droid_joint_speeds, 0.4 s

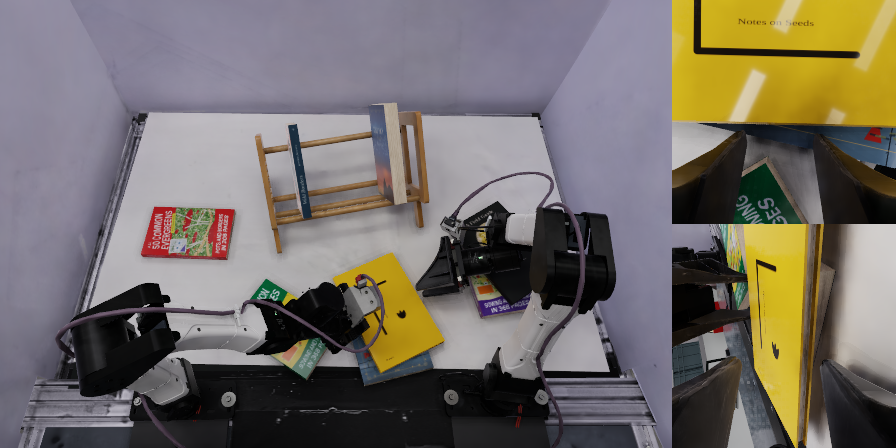R joints -8 109 49 -49 -66 -29, 220 -184 49, -1 93 -38, 17 -37 -91, 60. L joints -67 87 34 12 -1 -2, 144 -22 34, 32 -68 -66, -90 -43 0, 48. Camera -157 14 953, 51 -1 -86, -1 -100 0

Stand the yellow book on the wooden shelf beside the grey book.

[0.05, -0.03, -0.08, 0.15, -0.01, 0.12, 0.34, 0.00, 0.22, 0.23, 0.00, -0.01, 0.01, 0.47]
